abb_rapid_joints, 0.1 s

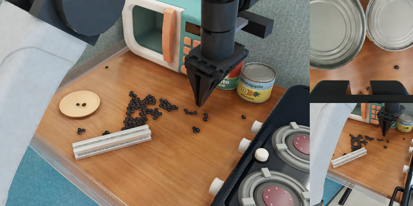R joints -3 133 113 -63 1 4, 438 -24 30, 12 -2 -99, -14 -99 0, 4. Camera 51 -240 393, 58 49 -65, 64 -77 -1
MoveAbsJ [-3.3,133.2,113.0,-62.6,0.8,4.5], vmax, fine, tool0;
g_MoveTo 3.6;

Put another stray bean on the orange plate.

MoveAbsJ [-3.2,131.5,113.1,-62.6,0.9,4.6], vmax, fine, tool0;
g_MoveTo 0.0;
